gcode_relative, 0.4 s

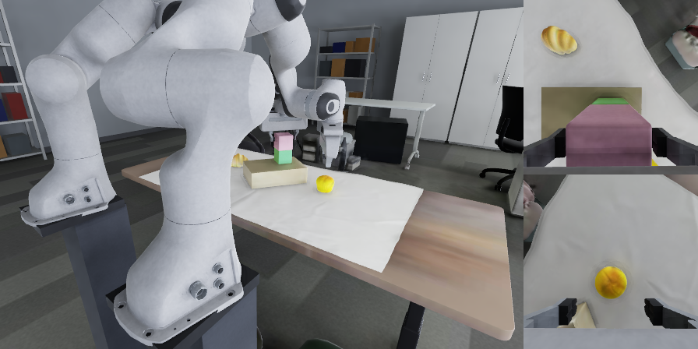R 670 -169 125, 0 0 -100, -83 -56 0, 77. L 695 46 169, 0 0 -100, 82 -58 -1, 78. Camera -266 -598 455, 73 58 -36, 62 -78 0

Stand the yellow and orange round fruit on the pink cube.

T1 G91 G1 X1.5 Y-2.7 Z-48.6 A-0.1 B0.3 C-9.0 S78.0
T2 G91 G1 X-0.7 Y8.8 Z45.9 A-0.1 B0.1 C3.7 S78.0
